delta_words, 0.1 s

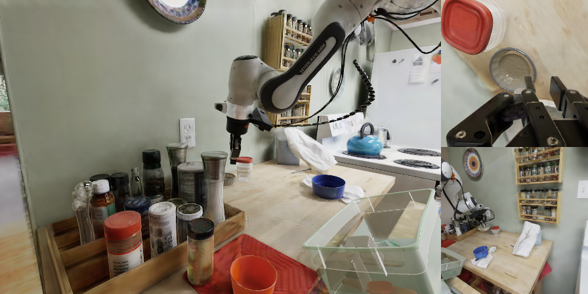R 47 194 754, -7 95 31, 0 31 -95, 25. Camera 310, 0 19 98, 100 -1 0

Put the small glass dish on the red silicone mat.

R left 17 down 13 away 1 tipaway 5 ccw 1 tipright 2 open 1
